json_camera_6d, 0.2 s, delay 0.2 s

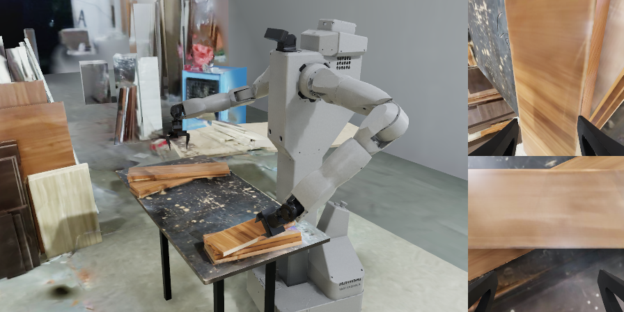R -312 -47 2325, 9 98 -19, -99 6 -15, 89. L 104 277 1598, -48 42 77, 40 89 -23, 51. Camera 912, 0 -94 -34
{"right": {"position": [-0.312, -0.047, 2.325], "rotation": [0.135, -0.205, -0.970, -0.987, 0.059, -0.150], "gripper": 0.089}, "left": {"position": [0.104, 0.277, 1.598], "rotation": [0.782, -0.202, 0.590, 0.403, 0.885, -0.231], "gripper": 0.051}}

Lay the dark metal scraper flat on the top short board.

{"right": {"position": [-0.313, -0.047, 2.325], "rotation": [0.136, -0.204, -0.969, -0.987, 0.058, -0.150], "gripper": 0.089}, "left": {"position": [0.123, 0.256, 1.564], "rotation": [0.782, -0.197, 0.591, 0.421, 0.867, -0.268], "gripper": 0.052}}
